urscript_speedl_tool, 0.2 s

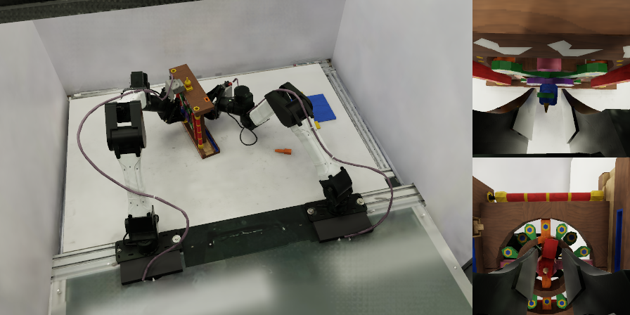R -153 1038 1079, -95 1 32, 1 100 -1, 34. L -206 1034 1027, 76 50 41, 47 1 -88, 34. Camera 1148, 0 78 62, 100 0 0

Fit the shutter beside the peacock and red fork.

speedl(in_tool([-0.001, -0.001, 0.003, 0.00, 0.00, 0.00]), a=5) # right
rq_move(150) # right
speedl(in_tool([-0.001, -0.001, 0.002, 0.00, 0.00, 0.00]), a=5) # left
rq_move(152) # left
